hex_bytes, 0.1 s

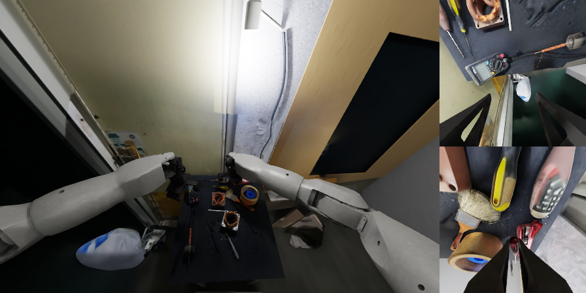R 107 704 480, 17 98 3, -10 -1 99, 17. L -183 579 337, -1 100 2, -20 2 -98, 80. Base. Camera 751, 0 65 76, 100 0 0

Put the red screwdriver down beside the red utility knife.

81C7CF8828197FD7F4FFF8008008008008008001CE800800800
